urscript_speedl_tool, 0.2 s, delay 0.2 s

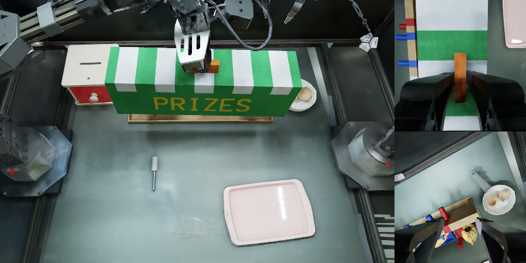R 208 528 592, -1 100 1, 90 1 -43, 45. L 18 481 396, 31 95 -1, -1 -1 -100, 14. Camera 770, 0 90 44, 100 -1 0

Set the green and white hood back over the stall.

speedl(in_tool([0.000, 0.000, 0.000, 0.00, 0.00, 0.00]), a=5) # right
rq_move(74) # right
speedl(in_tool([-0.033, -0.041, 0.064, 0.04, 0.06, 0.00]), a=5) # left
rq_move(255) # left
